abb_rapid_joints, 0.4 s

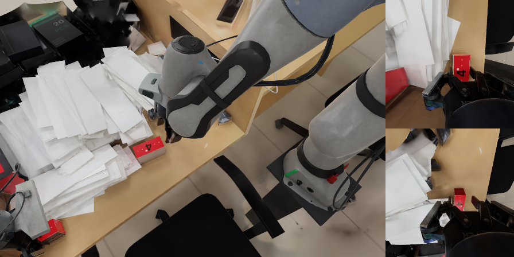R joints -8 0 51 -153 27 164 -62, 339 -134 99, 6 23 -97, -98 17 -2, 64. L joints -56 -4 33 -169 -6 167 -103, 299 310 39, -1 -8 -100, -100 7 0, 55. Camera -7 18 810, 38 -29 -88, -59 -80 1
T_ROB_R: MoveAbsJ [-7.5,0.0,51.1,-152.9,26.9,163.7,-61.8], vmax, fine, tool0;
T_ROB_R: g_MoveTo 64.3;
T_ROB_L: MoveAbsJ [-55.6,-4.4,32.7,-169.4,-6.3,166.9,-103.1], vmax, fine, tool0;
T_ROB_L: g_MoveTo 54.5;

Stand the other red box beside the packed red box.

T_ROB_R: MoveAbsJ [-3.1,10.8,44.9,-152.0,14.5,171.5,-53.0], vmax, fine, tool0;
T_ROB_R: g_MoveTo 63.8;
T_ROB_L: MoveAbsJ [-43.6,-23.7,25.0,-168.9,10.8,148.2,-116.7], vmax, fine, tool0;
T_ROB_L: g_MoveTo 54.8;
